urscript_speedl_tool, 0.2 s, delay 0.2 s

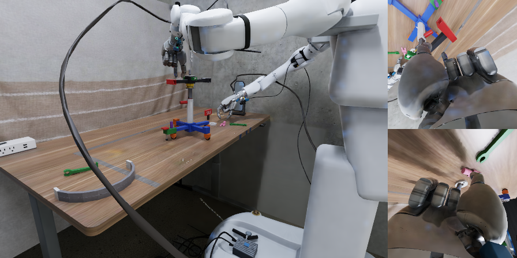R 192 290 1310, -15 92 -36, 93 1 -36, 35, tips -51 -140 234, -48 -184 234, -20 -142 134, 1 -143 131, 21 -149 123. L -71 26 1029, -1 100 0, -66 -1 75, 34, tips -67 144 219, -67 189 220, -32 149 122, -11 151 120, 9 157 112. Camera 329, 0 27 96, 100 0 0

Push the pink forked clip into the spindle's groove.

speedl(in_tool([0.001, -0.001, 0.019, 0.00, 0.00, 0.00]), a=5) # right
rq_move(163) # right
set_thumb([0.000, 0.000, 0.000]) # right
set_index([0.000, 0.000, 0.000]) # right
set_middle([0.000, 0.000, 0.000]) # right
set_ring([0.000, 0.000, 0.000]) # right
set_little([0.000, 0.000, 0.000]) # right
speedl(in_tool([-0.002, 0.000, 0.018, 0.00, 0.00, 0.00]), a=5) # left
rq_move(166) # left
set_thumb([0.000, 0.000, 0.000]) # left
set_index([0.000, 0.000, 0.000]) # left
set_middle([0.000, 0.000, 0.000]) # left
set_ring([0.000, 0.000, 0.000]) # left
set_little([0.000, 0.000, 0.000]) # left
